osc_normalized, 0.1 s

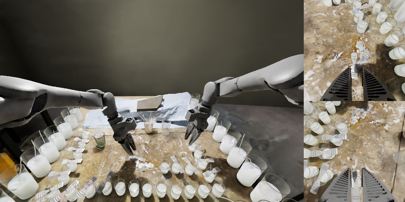R 570 -207 105, -11 26 -96, 93 36 0, 31. L 521 128 66, -17 -37 -91, -97 23 9, 32. Base. Camera 47 25 678, 87 -1 -50, -1 -100 1

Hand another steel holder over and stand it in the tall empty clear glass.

[0.000, 0.000, 0.000, 0.000, 0.000, 0.000, 0.45, 0.007, 0.004, 0.008, 0.002, -0.004, -0.001, 0.45, 0.000, 0.000, 0.000]
